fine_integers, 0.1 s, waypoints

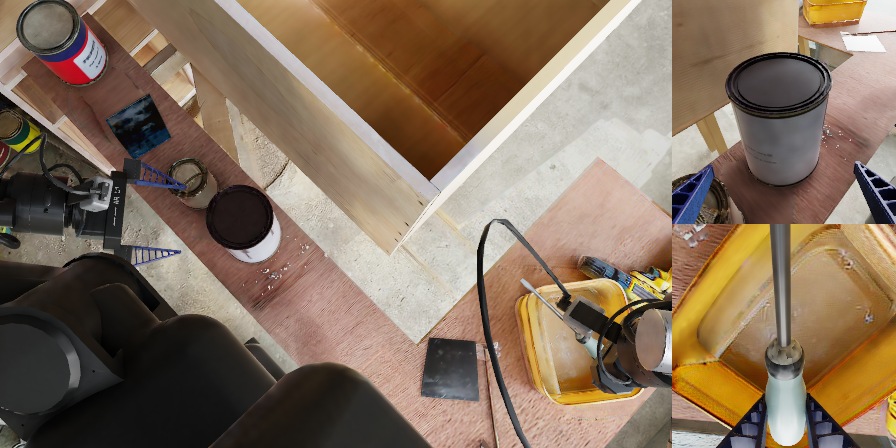R 435 -258 99, -1 -1 -100, 99 12 -1, 27. L 109 354 129, 65 -68 -34, -72 -70 0, 103. Camera 152 42 985, 15 15 -98, 71 -70 0
43499,-25786,9928,-20811,-23492,186,2723,10879,35401,12907,20829,-8805,14530,10268

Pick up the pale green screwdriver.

42715,-25098,12441,-20689,-23647,52,0,10882,35416,12916,20933,-8776,14510,10340
